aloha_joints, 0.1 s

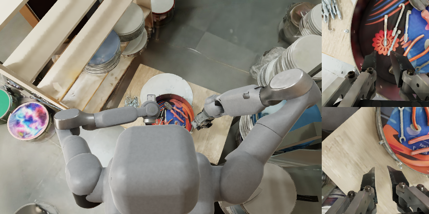R joints 45 49 -127 112 22 -13 -26, 306 -222 179, -6 8 -100, 82 58 0, 20. L joints 9 -61 61 -101 -125 14 -75, 374 42 147, 19 -1 -98, -3 -100 0, 21. Camera -1 -15 1415, 33 1 -95, -2 -100 -2
[0.164, -1.067, 1.070, -1.765, -2.180, 0.241, -1.306, 0.24, 0.788, 0.853, -2.221, 1.950, 0.379, -0.235, -0.458, 0.22]

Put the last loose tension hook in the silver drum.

[0.133, -0.921, 1.050, -1.906, -2.210, 0.272, -1.309, 0.25, 0.788, 0.853, -2.221, 1.950, 0.379, -0.235, -0.458, 0.23]
